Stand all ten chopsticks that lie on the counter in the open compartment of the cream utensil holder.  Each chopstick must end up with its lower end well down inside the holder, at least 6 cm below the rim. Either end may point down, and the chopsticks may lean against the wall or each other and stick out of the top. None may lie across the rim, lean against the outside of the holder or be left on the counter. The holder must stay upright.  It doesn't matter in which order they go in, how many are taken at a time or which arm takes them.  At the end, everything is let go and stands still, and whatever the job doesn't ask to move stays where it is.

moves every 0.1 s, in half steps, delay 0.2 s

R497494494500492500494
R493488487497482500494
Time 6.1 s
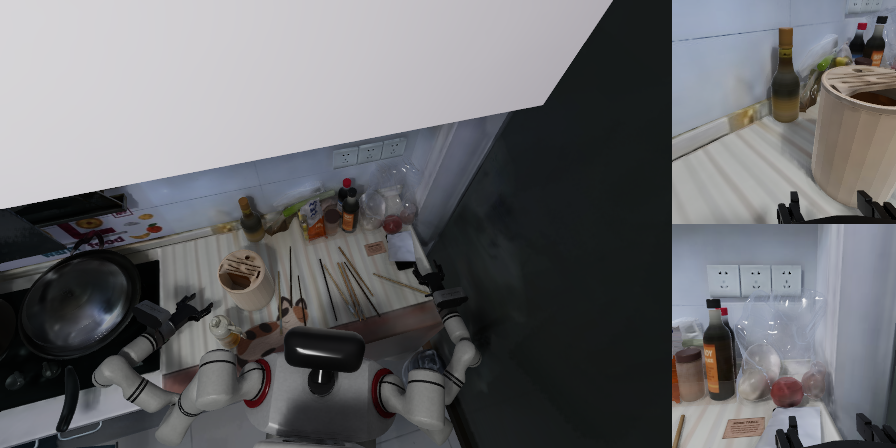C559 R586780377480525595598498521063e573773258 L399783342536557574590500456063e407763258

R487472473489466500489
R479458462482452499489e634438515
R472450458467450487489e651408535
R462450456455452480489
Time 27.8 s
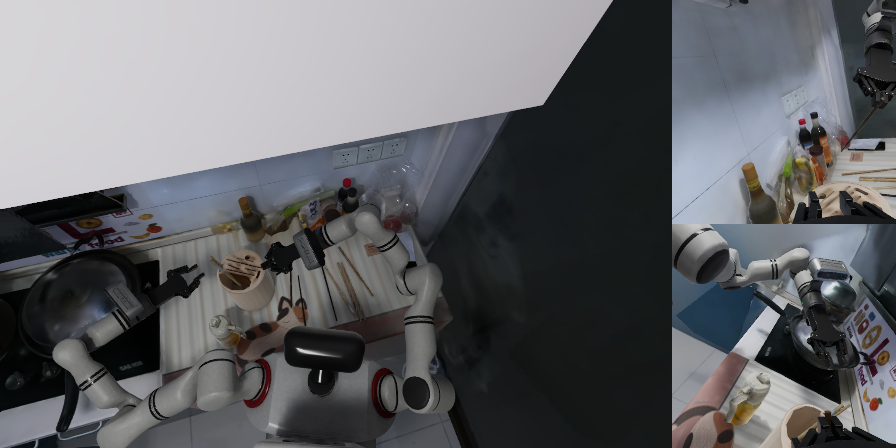C559 R454723348417553483458458580005e556708332 L409736349565526571567525430025e386737255

R385416502463524523500 L490508496499512513500
R387426503460522526500 L489506494499510513500
R387432503459522527500 L489506494499510513500
R411456504463520523500 L492504497499508510500
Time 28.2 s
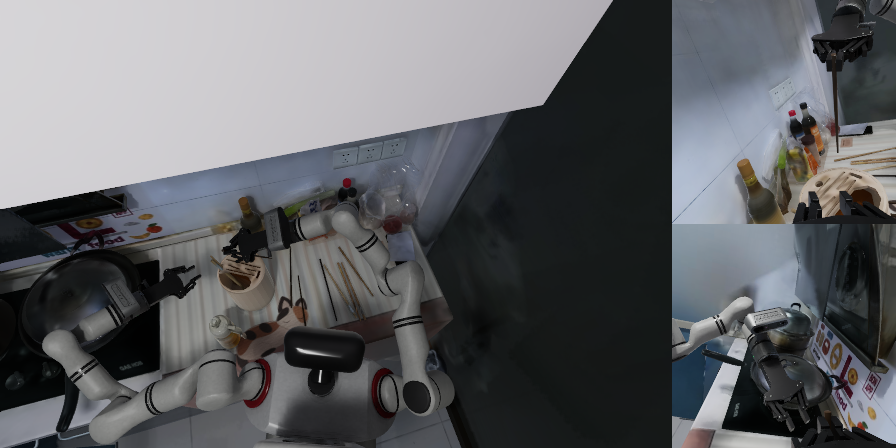C559 R428703351406531490483481597005e542705330 L406737348568533566558532425025e383732260

R432468500470516518500 L494502497500508508500
R462484501483510511500 L497502497500506506500
R480492497494504506500 L500504497
R493496499 L500504497
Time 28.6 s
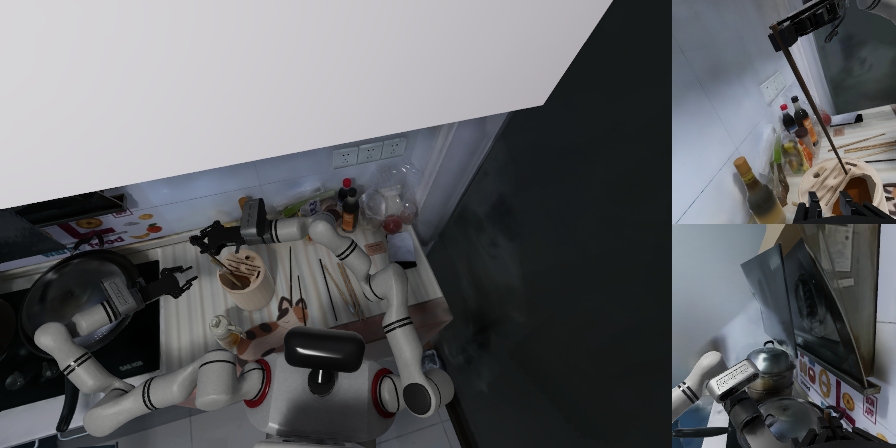C559 R414697352401517497497501600005e535707328 L405737348569537563552535422025e381729262

hold
hold
hold
hold
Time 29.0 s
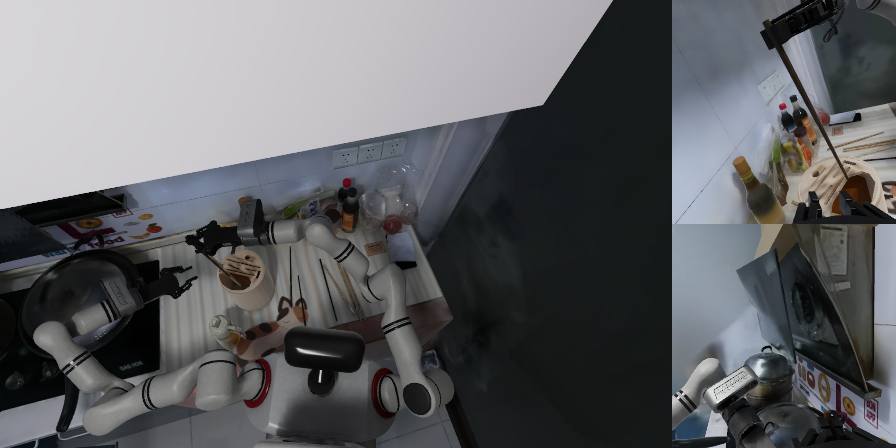C559 R413696352401516497498502600005e534708328 L405738348569537562552535422025e381729263

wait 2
R503516497
R507532499
R516572501
R520594503
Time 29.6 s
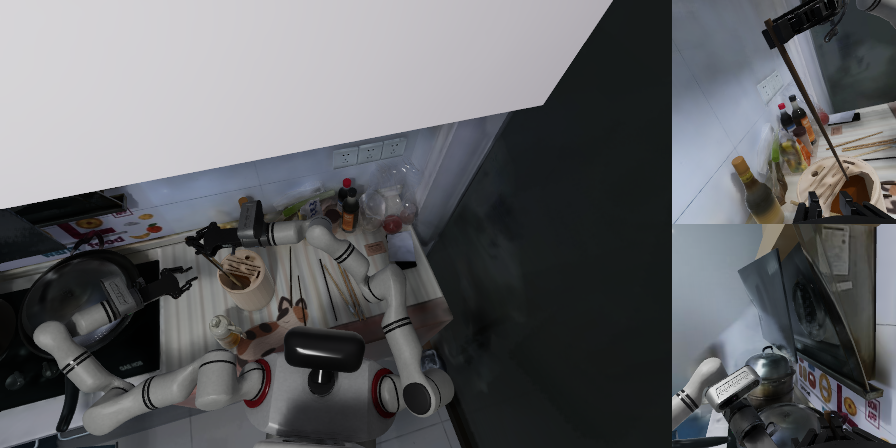C559 R413698351401516497497502600005e535710328 L405738347569537562551535422025e381729263

R524616504
R527618501
R527618501
R525610500
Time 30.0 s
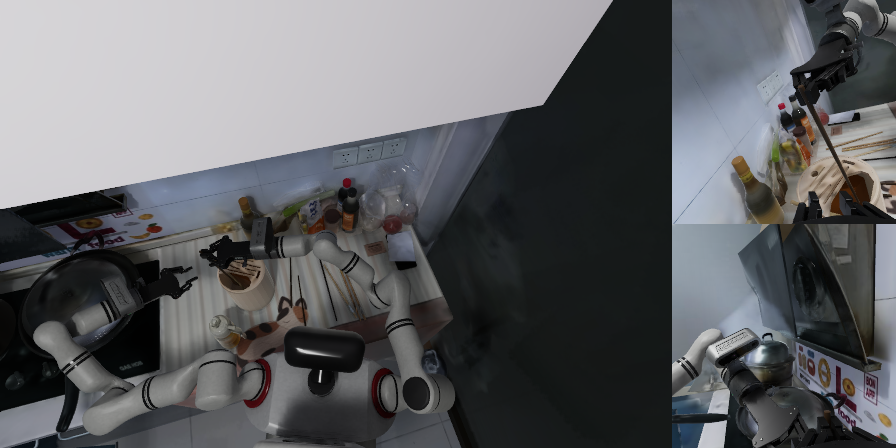C559 R417717351401516497497501600005e541725329 L405738347569537562551535422025e381729263

R520588500
R516568499
R508538500
R504520499e514500503
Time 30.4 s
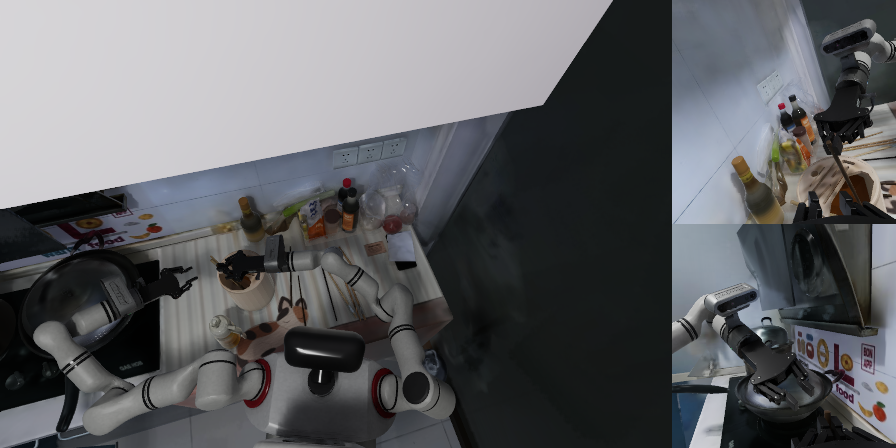C559 R422739351401516497498502600005e546739325 L405738347569537562551535422025e381729263

R501506499e513492507
R503498506
R501496504
hold
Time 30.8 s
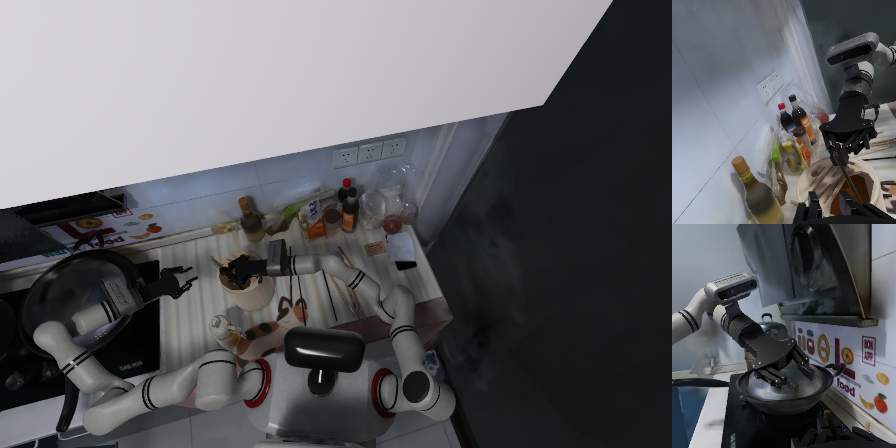C559 R422742351401516497497503600005e548741325 L405738347569537562551535422025e381729263

hold
R501496501500500500521
R501496501500500500521
R516490507499502499515 L514496497499506504500
R531484511499504496500 L527492496499514507500
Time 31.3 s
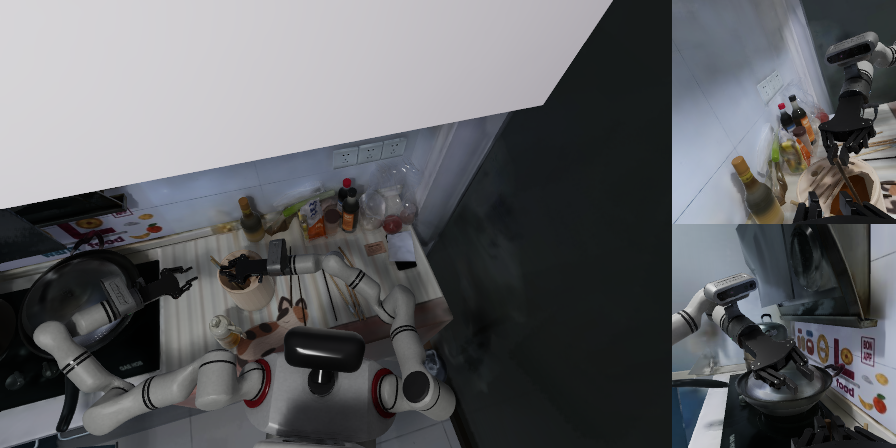C559 R423742351401516497497502600023e550740325 L405738347569537562551535422025e380728264

R568478528497510492500e569468518 L559486489500530514500
R596474539496512487500 L586480481499540521500
R622474554497518486500 L610482474500552531500
R636484551494518483500 L620488473504560538500
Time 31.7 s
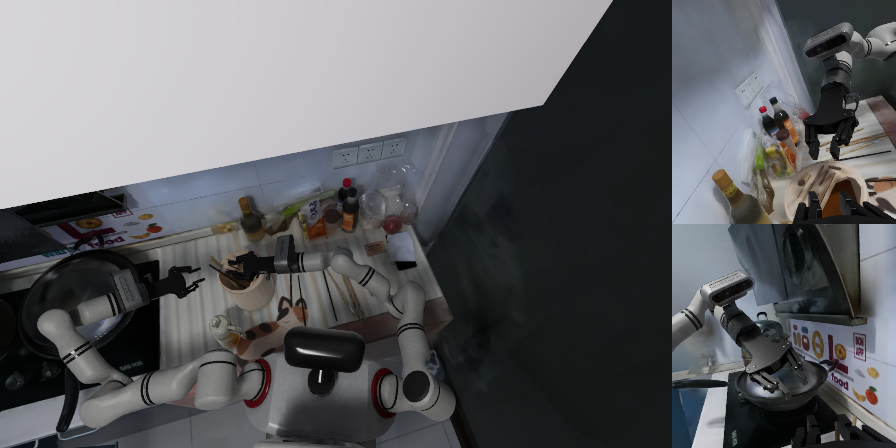C559 R434737355402521501503507600025e560735327 L416736345575545548532538413025e379724270

R644498548494518480500 L620502473506562542500
R644498545493520482500 L617514476509560545500
R644506536493520482500 L607532486513558547500
R647508534491520483500e583478462 L599548494516560547500
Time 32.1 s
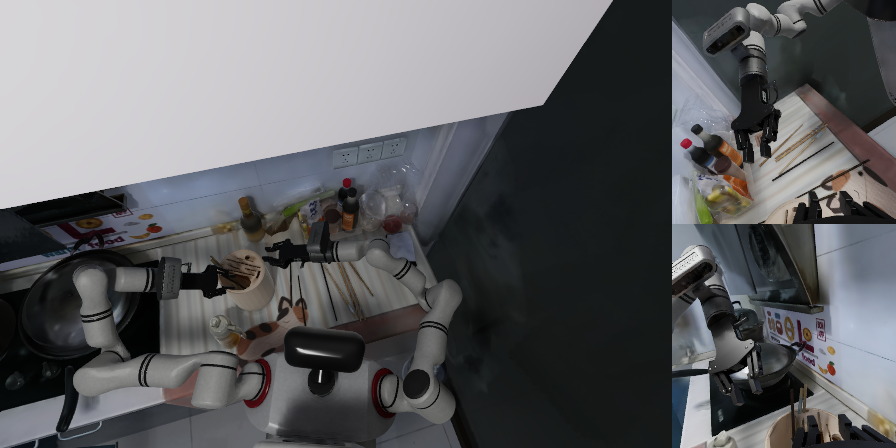C559 R459735362406532510515511598025e578728326 L438736340574565519486542410025e378715284

R647512531490520482500e573480457 L586570504518558547500
R646518527490520482500 L578584513523556548500
R646522524491520480500 L565602520523554545500
R646524524490520479500 L558612524526552542500
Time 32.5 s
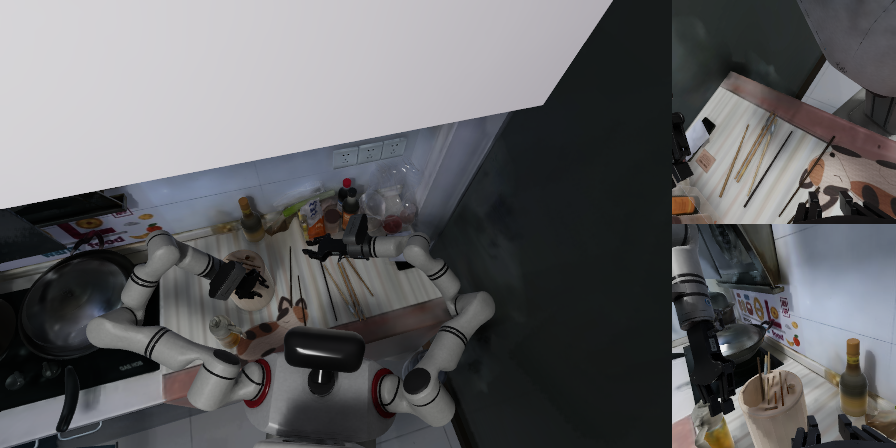C559 R488736369413545521530515594025e595722319 L456750338550587500438536431025e385706306

R643528527490520482500 L547622524524548538500
R641534525490520482500 L541628527524546535500
R636540525489518483500 L533628524521542532500
R627538525491518486500 L530622521520538528500
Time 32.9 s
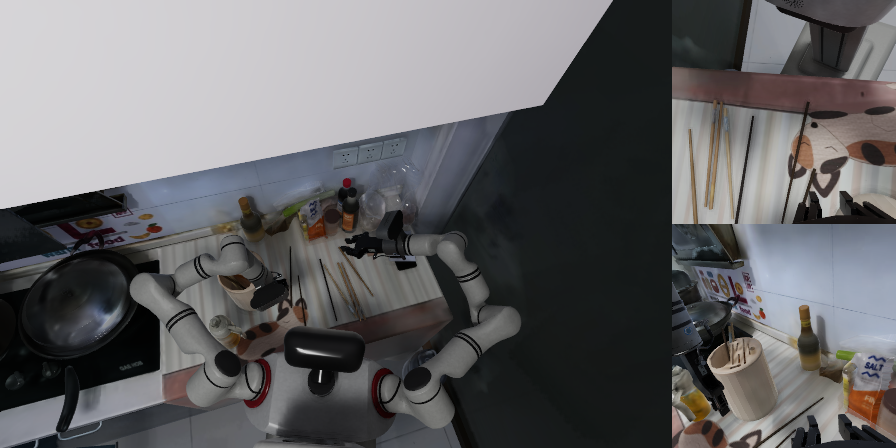C559 R521743375425560529546516587025e606716309 L466779345516599505407517467025e403710327

R599534520493514487500 L524598516514528520500
R578528515494510489500e504502493 L523574508510522513500e551554517
R545518508497506494500e501506499 L517544506507512507500e531536508
R520510503 L508524497501504504500
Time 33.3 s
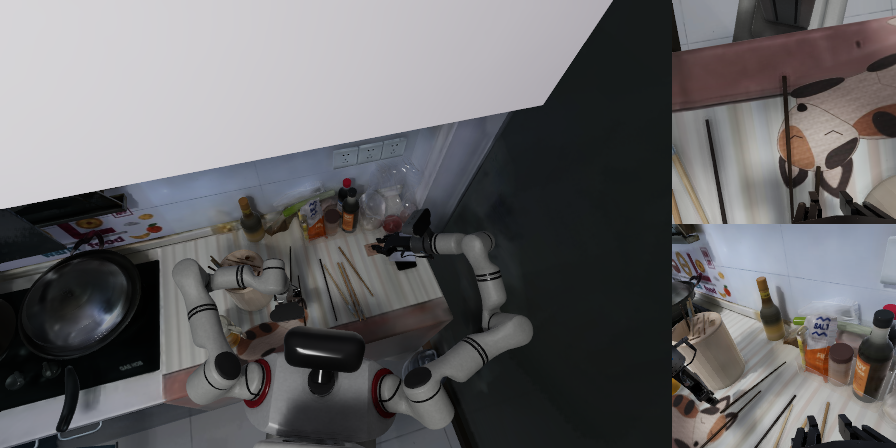C559 R543750379434568533556515581025e609714305 L470800349502599515401503490025e416720335

R507506499 L503508500
hold
hold
hold
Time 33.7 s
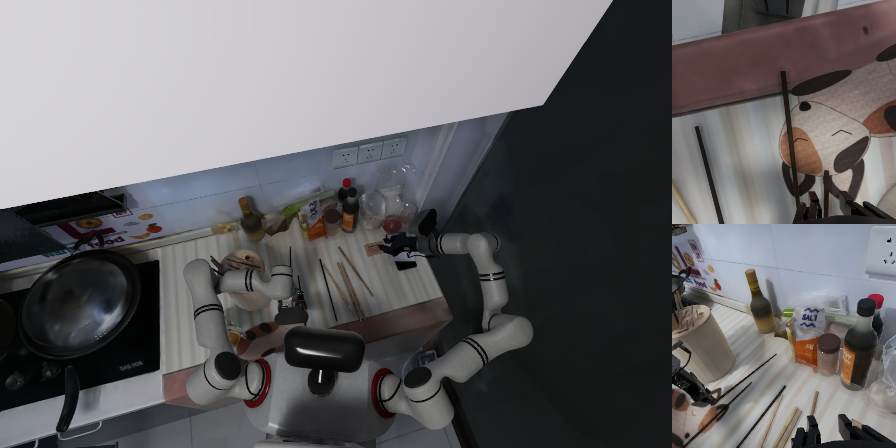C559 R545751380435568534557515581025e609715305 L471802349500599515400501491025e419724336

L493520501
L483542506500502500500
L486548506
L496542504
L501528501
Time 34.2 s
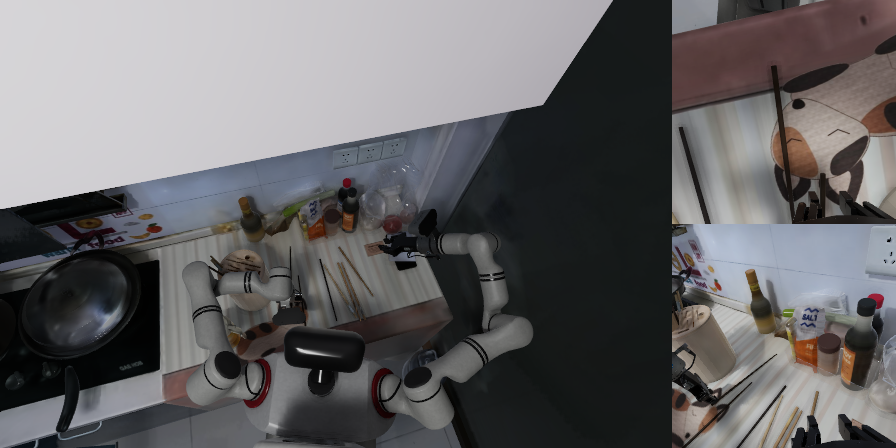C559 R545751380435568533557515581025e609715305 L468808350499599516400501492025e417726334

L503516500
L503506500
L504502499
L504502499
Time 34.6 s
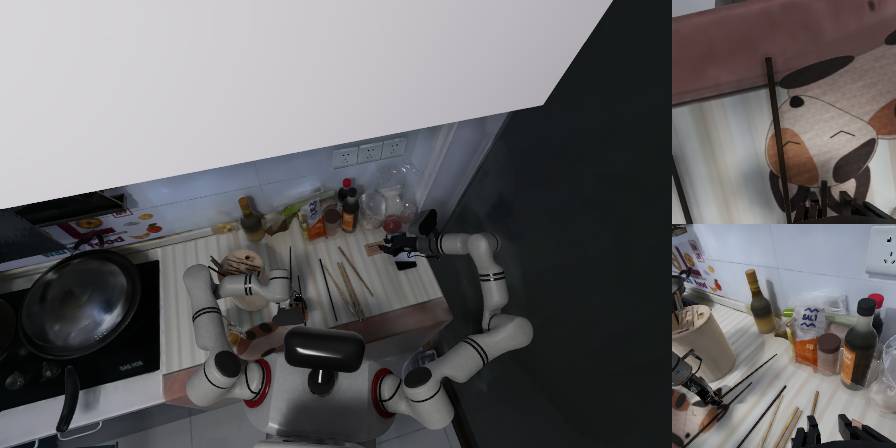C559 R545751380435568533557515581025e609715305 L468813350500599515400501492025e416729333

L504502499
L504502499
L504502499
L504502499
L504502499
L504502499
L504502499
L504502499
L504502499
L504502499
R500500500499500499511 L504502499499500499494
R500500500499500499511 L504502499499500499494
R497504503499502499507 L504504499500500497489
R494510503496504499500 L504504499500500497489
